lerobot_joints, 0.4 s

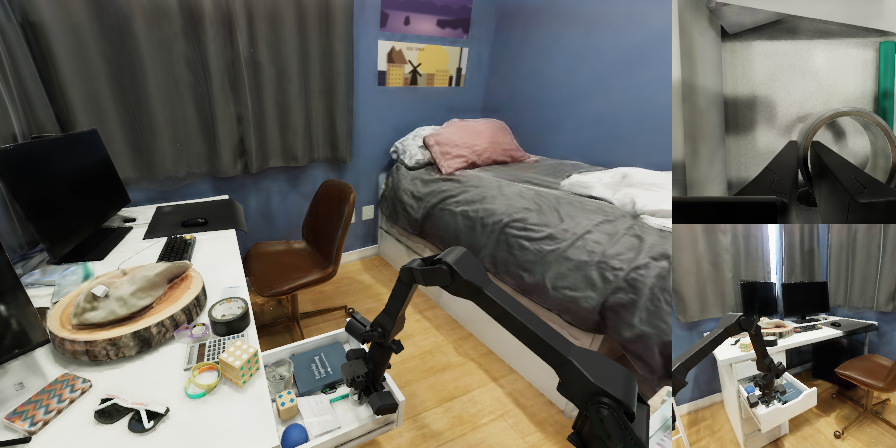R joints 19 157 84 -9 -16 -64, 183 -384 -199, 31 -3 -95, -10 -99 0, 4. Camera 474 79 537, -40 -83 -39, -90 44 -2
{"j1.pos": 19.1, "j2.pos": 157.0, "j3.pos": 84.0, "j4.pos": -9.2, "j5.pos": -16.1, "j6.pos": -64.0, "grip.pos": 5}

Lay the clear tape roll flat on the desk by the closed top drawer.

{"j1.pos": 27.5, "j2.pos": 138.2, "j3.pos": 74.2, "j4.pos": -14.5, "j5.pos": -14.7, "j6.pos": -52.5, "grip.pos": 0}
